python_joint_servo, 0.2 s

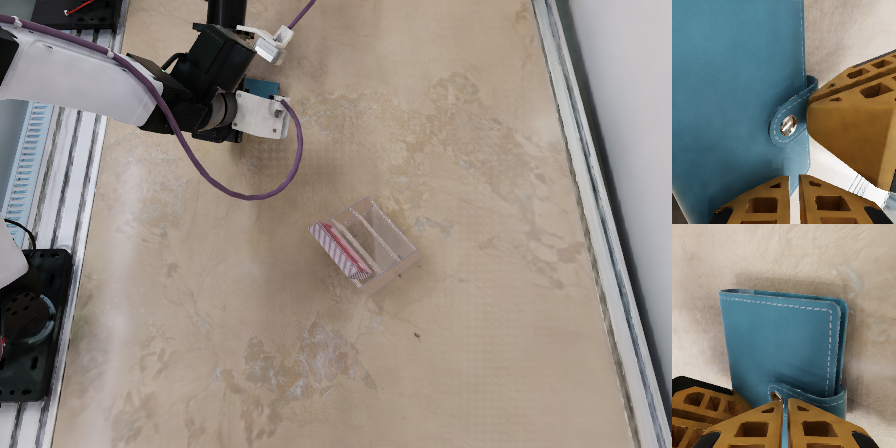R joints 45 104 50 0 -20 65, 250 27 32, 15 62 -77, -19 -74 -64, 0. L joints -26 102 46 -20 46 -20, 222 61 31, -17 -72 -67, -16 -65 74, 0. Camera 382 -537 753, 2 44 -90, 100 -3 1
right.servo_j([0.791, 1.811, 0.869, -0.004, -0.343, 1.139])
right.gripper.move(0.000)
left.servo_j([-0.457, 1.773, 0.796, -0.342, 0.811, -0.350])
left.gripper.move(0.000)

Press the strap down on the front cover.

right.servo_j([0.796, 1.809, 0.890, -0.005, -0.348, 1.142])
left.servo_j([-0.444, 1.792, 0.799, -0.350, 0.783, -0.347])
